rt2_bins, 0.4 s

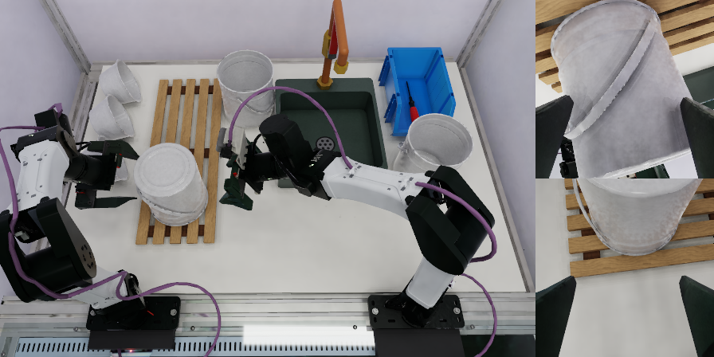R 251 101 162, 10 90 -42, 99 -11 0, 87. L 278 319 129, 27 -29 -92, 95 -10 31, 87. Camera -171 1 943, 48 1 -88, 0 -100 -1

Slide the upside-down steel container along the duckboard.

0 128 128 128 128 128 128 0 128 128 128 128 128 128 0
